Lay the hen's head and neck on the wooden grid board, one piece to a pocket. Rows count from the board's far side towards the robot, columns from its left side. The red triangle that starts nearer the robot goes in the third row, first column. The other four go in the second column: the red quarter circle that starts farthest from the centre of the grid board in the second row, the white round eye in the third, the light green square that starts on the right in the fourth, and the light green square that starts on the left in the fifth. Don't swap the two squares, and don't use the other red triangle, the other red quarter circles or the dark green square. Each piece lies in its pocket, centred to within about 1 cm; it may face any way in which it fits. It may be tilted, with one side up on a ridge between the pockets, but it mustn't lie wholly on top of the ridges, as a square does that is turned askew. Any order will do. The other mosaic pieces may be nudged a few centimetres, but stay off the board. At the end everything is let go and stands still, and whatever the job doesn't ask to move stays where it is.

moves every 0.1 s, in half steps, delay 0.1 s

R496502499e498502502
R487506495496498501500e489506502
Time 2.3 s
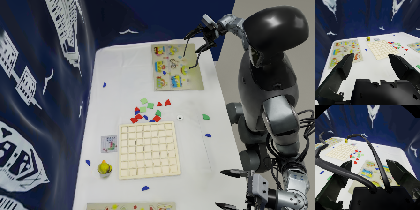C556 R530665437412528461459498591082e604669429 L541674295408527528528496596082e603679318

R474514490490496500500e478512505
R457522482484494498500e468516507
R445532471480492498500e457518511
R434542458479488493500e446520510
R425550444480484489500e436520510
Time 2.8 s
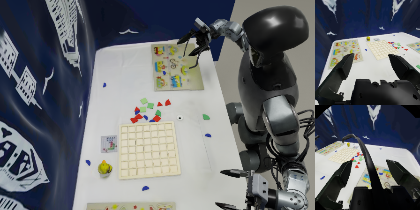C556 R522669434414523455456508589082e597672430 L541674295408527528528496596082e603679318

R418554430483480486500e428518510
R417560413488478483500e423514507
R420564402494474480500e419510504
R428568393503472478500e416504501
R437570391511472478500e414498499
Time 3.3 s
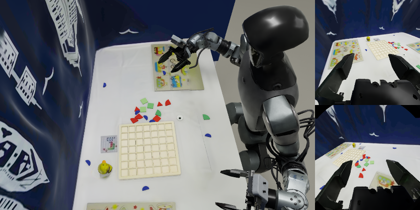C556 R501681415425526439443522579082e579675431 L541674295408527528528496596082e603679318

R446570395521472478500e415492497
R454570403529472480500e417486495
R461568417537474484500e422480492
R468566433542478487500e428478492
R472558453545482492500e436476492
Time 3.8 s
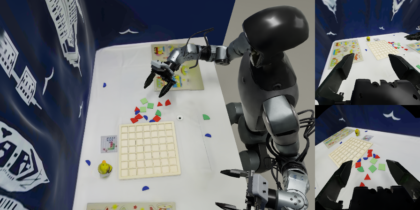C556 R490694395442548434431515571082e562673430 L541674295408527528528496596082e603679318

R474550469544484496500e445474491
R476540486541488499500e453476491
R478530497536492502500e463478494
R479518501528494504500e470482495
R483506502519496504500e478486497
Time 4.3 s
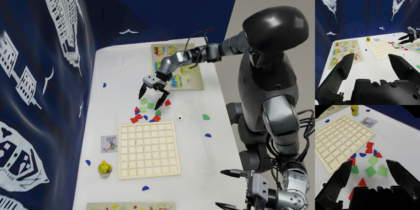C556 R486703390449566445425498566082e552669428 L541674295408527528528496596082e603679318

R487498501509498504500e488492497
R488490499505498505500
R488486499
R488484497
R488484497
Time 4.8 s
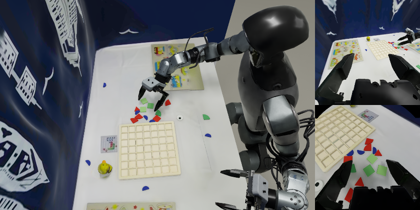C556 R485705390450569447425495565082e551668428 L541674295408527528528496596082e603679318

R490486498
R494490499
R496494499
hold
hold
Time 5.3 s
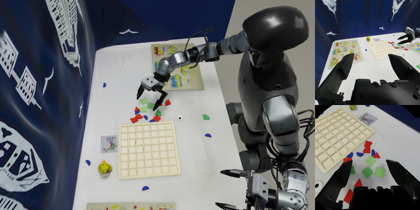C556 R484703390449568447424494565082e550667428 L541674295408527528528496596082e603679318

hold
R496506499500500500464
R492512498500500500464
R490520498500500500477
R494524492498500500495
R494524492
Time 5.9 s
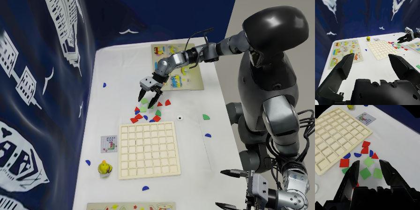C556 R482704390448567448425493566047e549667427 L541674295408527528528496596082e603679318

R495522493
R497518495
R501518494
R502518492
R504520493
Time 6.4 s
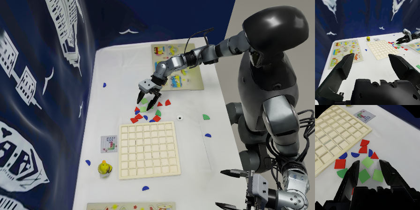C556 R481708390447567448425493566046e548668425 L541674295408527528528496596082e603679318

R503520495
R503514495
R505510495
R506506493
R504504491
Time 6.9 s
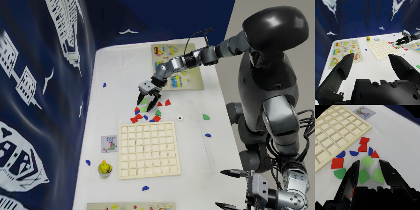C556 R481710390447567448425492566046e548668424 L541674295408527528528496596082e603679318

R506504493
R506506493
R503504495
R503502497
hold
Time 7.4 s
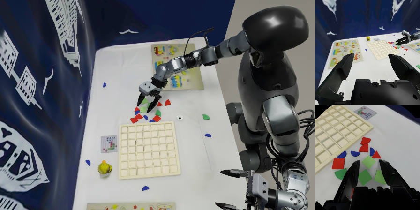C556 R481710389448567447425493566046e548668424 L541674295408527528528496596082e603679318

R500502498
R500504498
R500504500
R502504500
R502504500
R502504500
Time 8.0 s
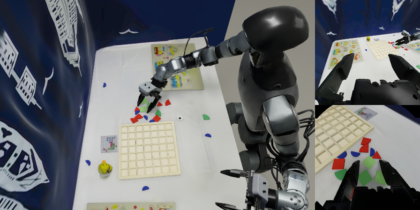C556 R481710389448567447425493565046e548668424 L541674295408527528528496596082e603679318

R502504502
R502504502
R502504500
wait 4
R504500501
R504498501
R504498501
hold
R502498502500502500481
R502498502500502500481
R502498502500500500489
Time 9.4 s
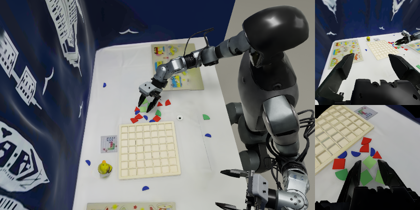C556 R481710389448567448425493566035e548668424 L541674295408527528528496596082e603679318

hold
hold
hold
R498460502500502500506
R498424502
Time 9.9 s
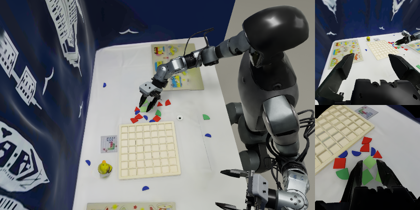C556 R482710389448568448425493565032e549668424 L541674295408527528528496596082e603679318

R498430498
R498458489
R494480490
R493486494
R491486494
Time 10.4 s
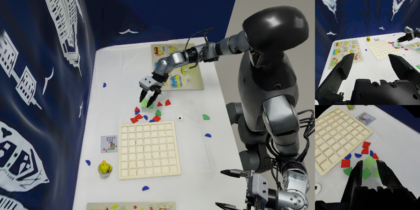C556 R483703390449569449425493566032e549666427 L541674295408527528528496596082e603679318

R491486494
R495488497
R497494497
R498496498
hold
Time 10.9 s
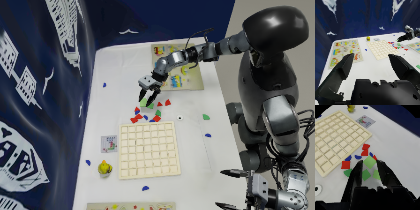C556 R482701390448568448425493566032e548666427 L541674295408527528528496596082e603679318

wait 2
R499500494e498500498
R499502475498500502500e494502490
R499506451494500501500e490504479
R504510421490500498500e485506468
R507512399490500498500e481506459
R516514387493502496500e481506450
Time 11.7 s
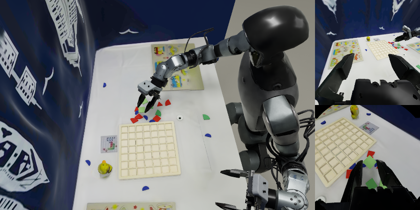C556 R481701380447564445425495566032e546667423 L541674295408527528528496596082e603679318

R526518379495502495500e482506445
R537518375497502495500e483502441
R544518377e483500439
R553516383503498495500e487496440
R557514396507498495500e489494438
